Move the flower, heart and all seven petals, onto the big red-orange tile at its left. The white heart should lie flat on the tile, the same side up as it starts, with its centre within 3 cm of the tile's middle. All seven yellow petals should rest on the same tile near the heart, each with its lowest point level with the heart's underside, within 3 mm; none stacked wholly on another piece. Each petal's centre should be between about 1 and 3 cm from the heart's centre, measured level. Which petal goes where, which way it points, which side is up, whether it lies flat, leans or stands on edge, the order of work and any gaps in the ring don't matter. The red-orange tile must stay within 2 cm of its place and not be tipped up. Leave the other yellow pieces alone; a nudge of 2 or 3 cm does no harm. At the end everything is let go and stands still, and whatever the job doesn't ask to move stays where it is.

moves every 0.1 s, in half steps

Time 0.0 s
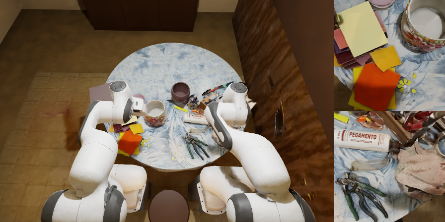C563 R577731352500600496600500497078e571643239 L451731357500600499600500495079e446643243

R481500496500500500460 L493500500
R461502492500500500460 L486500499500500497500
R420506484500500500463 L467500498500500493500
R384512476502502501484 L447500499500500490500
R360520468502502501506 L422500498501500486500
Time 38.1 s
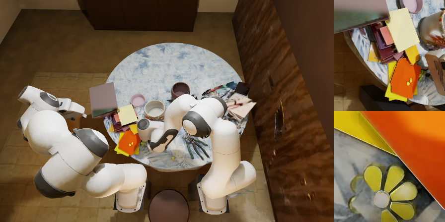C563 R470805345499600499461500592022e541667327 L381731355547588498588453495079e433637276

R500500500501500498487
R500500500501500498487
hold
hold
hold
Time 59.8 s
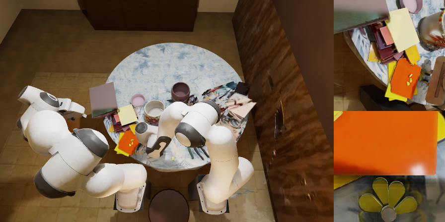C563 R467804339500600500545500589022e533663317 L381731355547588498588453495079e433637276

R500504500
hold
R501504498
R501504498
R500504500
R500504500
R497504500
R496504502
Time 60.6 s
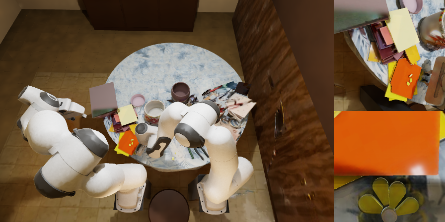C563 R467805339500600500545500589022e532663317 L381731355547588498588453495079e433637276

R493502503
R492502504
R495502504
R496502502
hold
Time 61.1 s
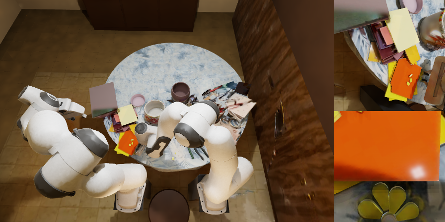C563 R467805339499600500545500589022e532663318 L381731355547588498588453495079e433637276

hold
R499500502498500499486
R499500502498500499486
hold
hold
hold
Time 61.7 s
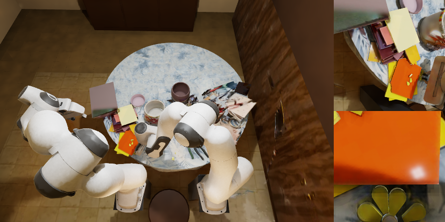C563 R466805339499600500545500589010e532664318 L381731355547588498588453495079e433637276

hold
hold
hold
hold
R505488496
R506478495
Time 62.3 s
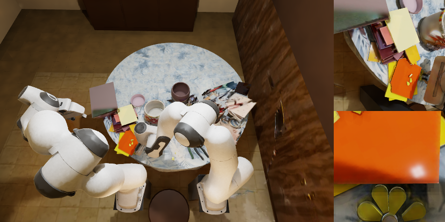C563 R466805339500600499546500589010e532664318 L381731355547588498588453495079e433637276

R506464495
R507452497
R503440500
R498432499
R471436499
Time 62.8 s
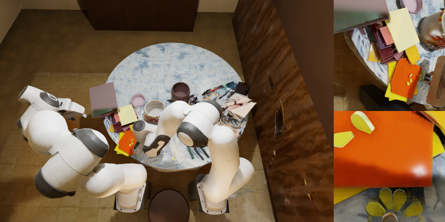C563 R464799339499600498546502589010e534661317 L381731355547588498588453495079e433637276

R444446499
R417462502
R398476505
R406502504
R417524502
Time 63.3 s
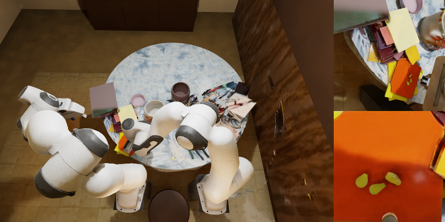C563 R450792339499600500545501589010e531662315 L381731355547588498588453495079e433637276

R449542503
R471550506
R489540509
R493524510
R491512509
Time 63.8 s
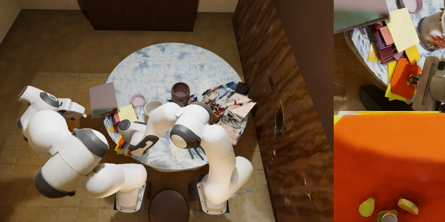C563 R446799339500600497545503589010e527668318 L381731355547588498588453495079e433637276

R488504506507500500500
R483502507507500500500
R477502508507500500500
R475504511507500500500
R475504511506500499500
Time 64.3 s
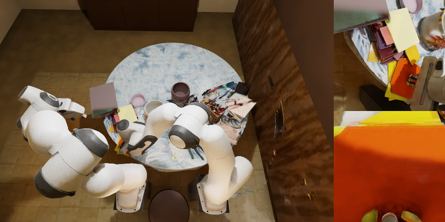C563 R443799340500600497544502590010e525669318 L381731355547588498588453495079e433637276

R479504512
R483504510
R487504508
R491502506
R494502505
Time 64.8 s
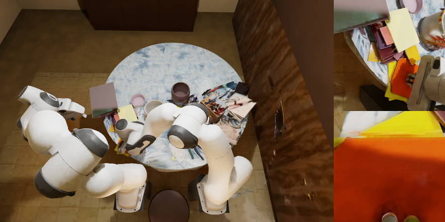C563 R441800341500600497545502590010e524671319 L381731355547588498588453495079e433637276

R495500504
R496502505
R498504503
R498504503
R498506503
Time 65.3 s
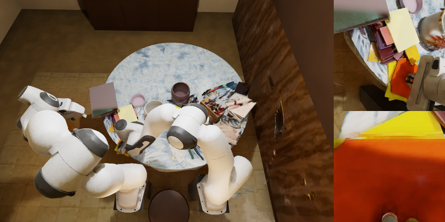C563 R440800341500600498544502590010e524671318 L381731355547588498588453495079e433637276

R498504503
R499502504
hold
hold
hold
hold
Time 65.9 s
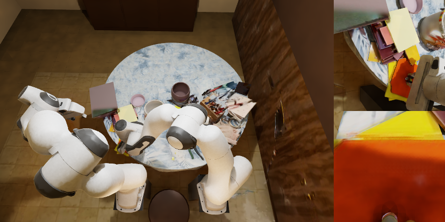C563 R440801341501600499544500590010e523671318 L381731355547588498588453495079e433637276

hold
hold
hold
hold
R500500500502500501509
R500500500502500501509
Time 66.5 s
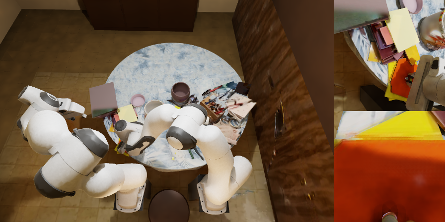C563 R440801341501600500545500590015e523671318 L381731355547588498588453495079e433637276

R498500499499500502507
hold
hold
hold
R502490497
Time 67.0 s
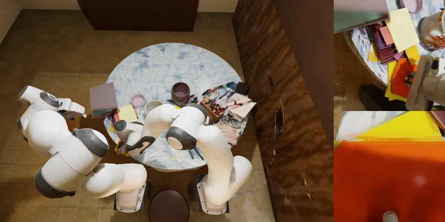C563 R440801341500600500545500590018e523671318 L381731355547588498588453495079e433637276

R505480496
R524466498500492500500
R543454499500482500500
R580448498500464500500
R614450499498448499500
R639460499498440499500
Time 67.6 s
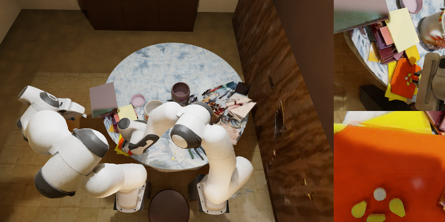C563 R447796343500600500530500595018e529666318 L381731355547588498588453495079e433637276

R653470497500436500500
R636484492500442500500
R615494487501450498500
R576494483501466498500
R546492481500478500500
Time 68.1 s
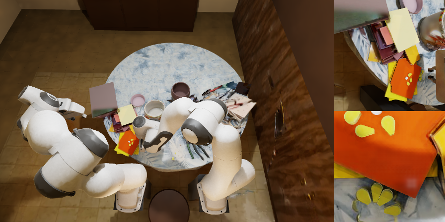C563 R466796344500600500504500600018e539660319 L381731355547588498588453495079e433637276

R524488483500486500500
R517486487500490500500
R517486490501492498500
R517486493501492498500
R516488494501494498500
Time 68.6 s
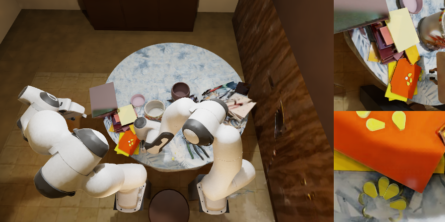C563 R467795343500600500499500600018e540659318 L381731355547588498588453495079e433637276

R512490497
R508494499
hold
hold
R497504500
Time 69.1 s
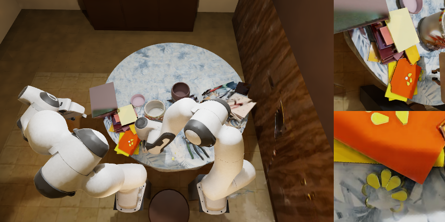C563 R469794342500600500498500600018e541657317 L381731355547588498588453495079e433637276

R497504500
R497504500
R497504500
R497504500
R497504500
R497504500
R497504500
R497504500
R497504500
R497504500
R497504500
R497502500
R496502502
R496500502
R496500502
R493510510500490500510
R490520517500480500510
R488534521500472500506
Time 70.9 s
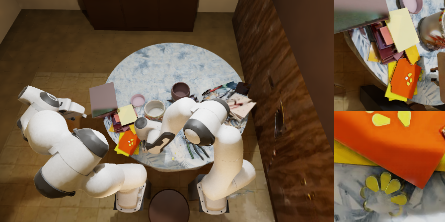C563 R468795343500600501493499600028e540659318 L381731355547588498588453495079e433637276

R491544523498470499500
R496548519498478499500
R497546515498486499500
R496538509499492502500
R494528505
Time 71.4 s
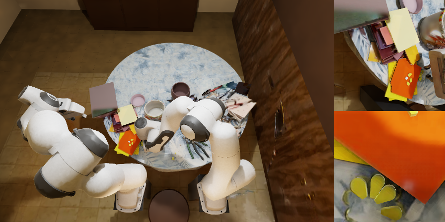C563 R467802345501600499483501599028e538664323 L381731355547588498588453495079e433637276

R495516504
R495506504
R496502505
R496500505
R499500504
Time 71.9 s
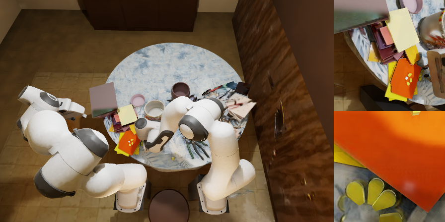C563 R467804345500600499483501598028e537666324 L381731355547588498588453495079e433637276

hold
hold
R500502500
hold
R501502498
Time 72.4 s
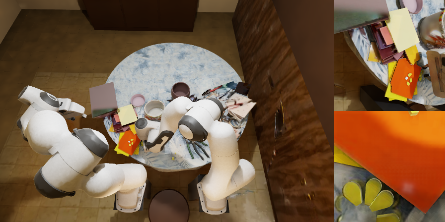C563 R467804346499600500482500598028e537666324 L381731355547588498588453495079e433637276

R501504498
R501504498
R501504498
R500504497
hold
R497502498
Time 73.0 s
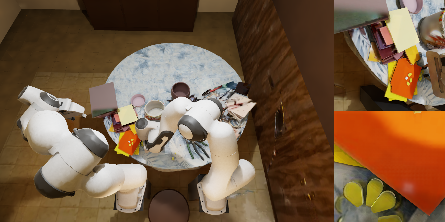C563 R467805345499600500481500598028e536666324 L381731355547588498588453495079e433637276

R496500499
R494500501
R494500501
R496500502
R496500502
R496500502
R496500502
hold
R499500502501502498485
R500500500501502498485
hold
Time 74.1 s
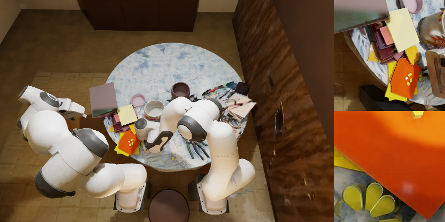C563 R466805345499600500481500598017e536666324 L381731355547588498588453495079e433637276

hold
hold
R502500501500502500506
hold
hold
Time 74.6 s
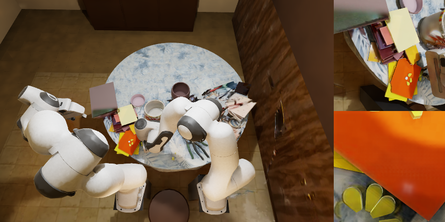C563 R466805345499600500482500598017e536666324 L381731355547588498588453495079e433637276

hold
R504488498
R508478496
R508464496
R508450496
R501438496
R496430495
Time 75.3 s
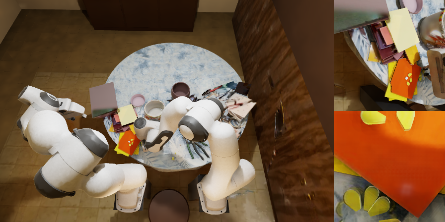C563 R464801346498600501483499598017e537665323 L381731355547588498588453495079e433637276

R464436496
R430444499
R396460504
R373476509497496498500
R382502506494496498500
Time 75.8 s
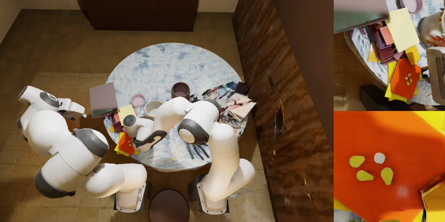C563 R450792347499600503483497598017e534665321 L381731355547588498588453495079e433637276

R398526505492496497500
R436546503491498499500
R465554504493500500500
R485542507493500500500
R493524507
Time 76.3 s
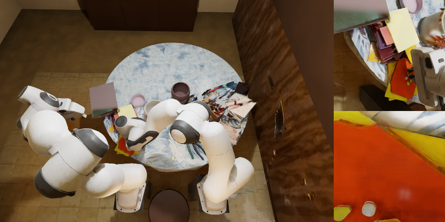C563 R441799347501600501483499599017e527673323 L381731355547588498588453495079e433637276

R491506506
R490496503
R492492501
R494494498
R498500496
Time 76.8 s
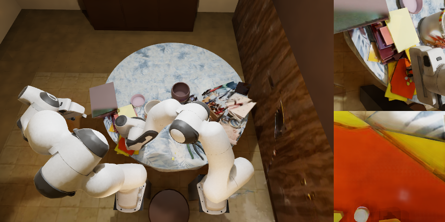C563 R440800349500600501483499598017e527674324 L381731355547588498588453495079e433637276

R499504494
R501506496
R500508497
R501508498
R501506498
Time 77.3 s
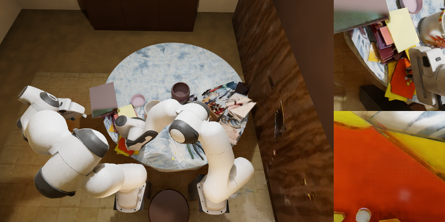C563 R440800348500600500482500598017e527674324 L381731355547588498588453495079e433637276

R500504500
hold
hold
R500502500500500500514
R500502500500500500509
R500502500500500500505
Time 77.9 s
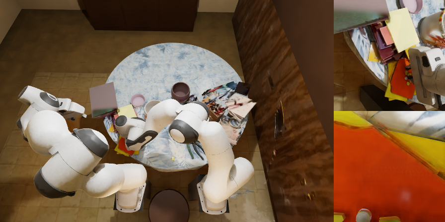C563 R440800348500600500482500598025e526675324 L381731355547588498588453495079e433637276

hold
R500502500500500500505
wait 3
R501490498
R504478498
R520466490500516500500
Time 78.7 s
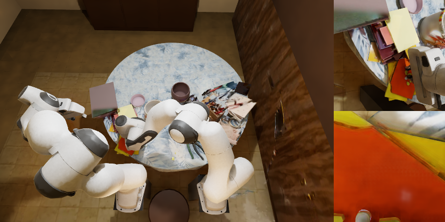C563 R440800348500600499482501598024e527674324 L381731355547588498588453495079e433637276

R536454481500530500500
R570448464503558500500
R601448449504582498500
R626458438504596498500
R638466432504604498500
